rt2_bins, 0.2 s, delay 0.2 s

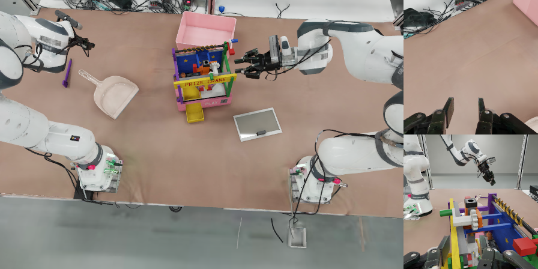R 379 -118 307, -1 96 -29, 100 2 2, 42. L 541 608 215, 53 -24 -82, -50 -86 -7, 34. Camera -207 10 1090, 32 1 -95, 5 -100 1

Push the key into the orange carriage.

0 128 128 128 128 128 128 128 118 147 118 127 132 141 151
